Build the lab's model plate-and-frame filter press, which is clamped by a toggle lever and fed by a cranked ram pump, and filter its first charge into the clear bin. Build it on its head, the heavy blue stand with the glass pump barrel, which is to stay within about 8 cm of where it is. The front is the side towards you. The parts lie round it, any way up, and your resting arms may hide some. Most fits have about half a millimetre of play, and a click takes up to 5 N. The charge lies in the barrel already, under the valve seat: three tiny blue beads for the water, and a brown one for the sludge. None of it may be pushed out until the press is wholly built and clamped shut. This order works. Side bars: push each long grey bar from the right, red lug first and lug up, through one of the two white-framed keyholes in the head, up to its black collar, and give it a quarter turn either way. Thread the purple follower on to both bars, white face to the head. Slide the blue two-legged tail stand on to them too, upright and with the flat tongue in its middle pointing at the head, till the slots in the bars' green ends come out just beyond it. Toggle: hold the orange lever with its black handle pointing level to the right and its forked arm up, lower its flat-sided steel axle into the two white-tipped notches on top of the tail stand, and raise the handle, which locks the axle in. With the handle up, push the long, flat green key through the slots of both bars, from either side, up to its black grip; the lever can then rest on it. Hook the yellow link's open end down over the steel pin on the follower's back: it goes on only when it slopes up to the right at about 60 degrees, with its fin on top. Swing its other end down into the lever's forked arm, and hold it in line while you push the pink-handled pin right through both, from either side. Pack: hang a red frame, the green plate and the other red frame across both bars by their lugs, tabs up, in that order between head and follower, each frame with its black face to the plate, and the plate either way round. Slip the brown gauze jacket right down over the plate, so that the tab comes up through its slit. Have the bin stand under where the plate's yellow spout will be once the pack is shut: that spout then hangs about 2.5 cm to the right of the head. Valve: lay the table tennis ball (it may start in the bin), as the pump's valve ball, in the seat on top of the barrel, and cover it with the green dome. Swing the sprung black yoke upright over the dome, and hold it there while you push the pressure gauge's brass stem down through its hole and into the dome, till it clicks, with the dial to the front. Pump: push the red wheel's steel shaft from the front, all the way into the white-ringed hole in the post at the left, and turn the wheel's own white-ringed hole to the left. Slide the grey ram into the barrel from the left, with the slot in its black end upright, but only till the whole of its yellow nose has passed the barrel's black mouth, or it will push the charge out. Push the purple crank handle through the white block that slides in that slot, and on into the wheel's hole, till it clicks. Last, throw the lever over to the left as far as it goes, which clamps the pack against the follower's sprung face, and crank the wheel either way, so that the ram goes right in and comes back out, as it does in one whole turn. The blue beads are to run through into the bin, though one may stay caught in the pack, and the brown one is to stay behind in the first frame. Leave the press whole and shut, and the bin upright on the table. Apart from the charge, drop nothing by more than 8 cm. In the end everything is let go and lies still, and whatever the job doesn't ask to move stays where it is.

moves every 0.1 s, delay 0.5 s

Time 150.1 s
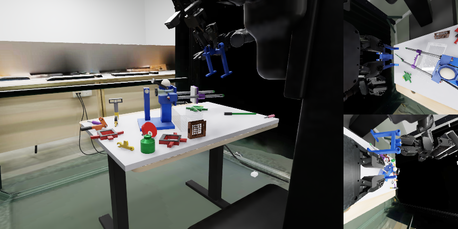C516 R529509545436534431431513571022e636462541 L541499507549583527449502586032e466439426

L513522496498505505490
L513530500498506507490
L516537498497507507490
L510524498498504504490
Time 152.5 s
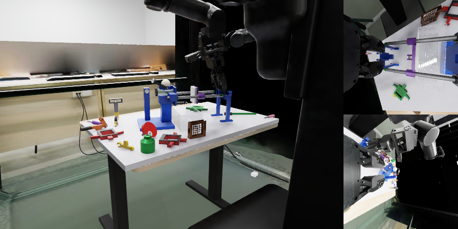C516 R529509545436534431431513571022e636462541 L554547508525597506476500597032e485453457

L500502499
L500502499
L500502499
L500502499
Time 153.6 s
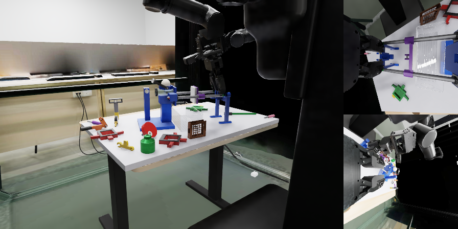C516 R529509545436534431431513571022e636462541 L552549508525597506476500597032e484453456

L494499499
L494499499
L495500500
L495500499
L496500499
L496499499
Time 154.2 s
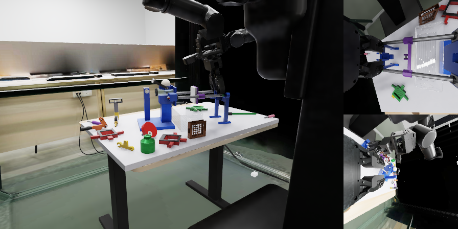C516 R529509545436534431431513571022e636462541 L551549508525597506477500597032e483453455

L496499499e498504498
L496499500e497505498
L498500500
hold
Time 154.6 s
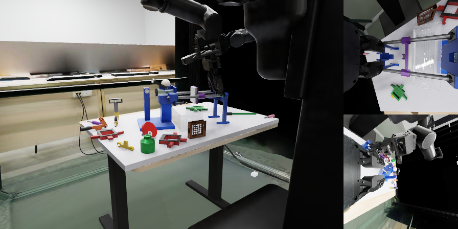C516 R529509545436534431431513571022e636462541 L550549507525597506477500597032e482453454

hold
hold
hold
L493499498
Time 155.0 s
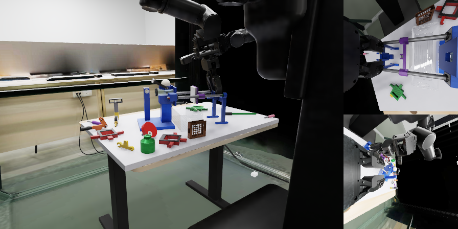C516 R529509545436534431431513571022e636462541 L548549507525597506477500597032e481454454

L488499497
L487499497
L493499499
L494499499
L494499499
L493499499
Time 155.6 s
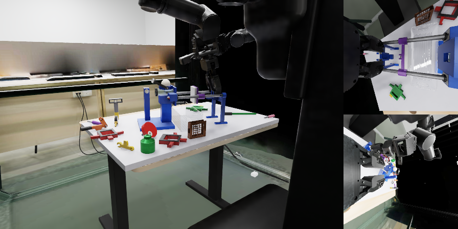C516 R529509545436534431431513571022e636462541 L546549506525597506477500597032e480454452

L494499499
L494499499
L494499499
L495499500
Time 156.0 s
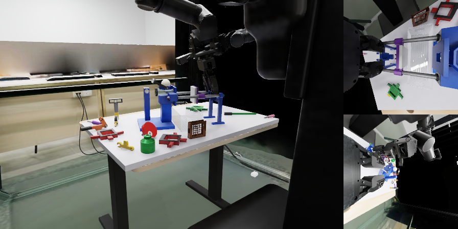C516 R529509545436534431431513571022e636462541 L543549506525597506477500597032e478453450

L497499500
hold
hold
hold
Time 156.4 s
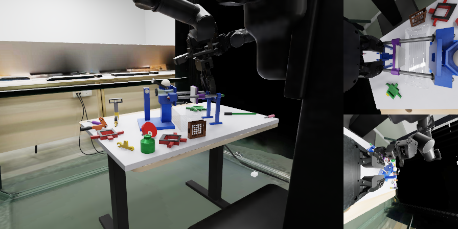C516 R529509545436534431431513571022e636462541 L541549505525597506477500597032e477453449

hold
L500500501
L500501501500500501514
L500500500500500501509
L501500500500500500507
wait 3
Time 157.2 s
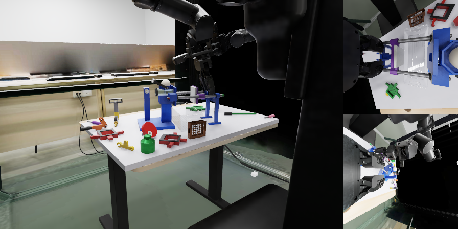C516 R529509545436534431431513571022e636462541 L540549505525597506477500597032e476452448

hold
L497489500
L495479499
L493471500
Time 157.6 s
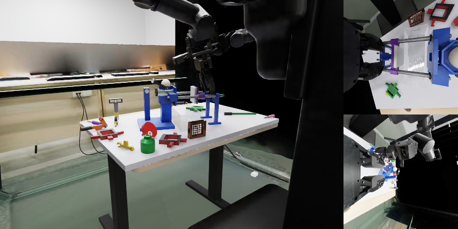C516 R529509545436534431431513571022e636462541 L540549505524597506477500597040e476452448

L493471499
L495480499504496495490
L497488499508491489490
L497496494508488486492
L497498490507488486500
L497498489507487487500
